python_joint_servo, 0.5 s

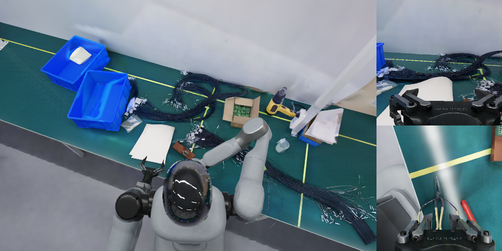R joints 18 75 -94 124 141 -27 62, 198 -22 34, 1 0 -100, 81 -59 1, 31. L joints 135 -78 -37 -135 -11 -7 3, 306 208 168, 95 -18 -24, -18 -98 1, 102. Camera -119 -12 1398, 46 2 -89, 3 -100 -1
right.servo_j([0.322, 1.303, -1.639, 2.159, 2.460, -0.474, 1.078])
right.gripper.move(0.031)
left.servo_j([2.357, -1.360, -0.640, -2.360, -0.190, -0.115, 0.059])
left.gripper.move(0.102)

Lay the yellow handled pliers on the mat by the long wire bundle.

right.servo_j([0.285, 1.323, -1.656, 2.118, 2.425, -0.470, 1.064])
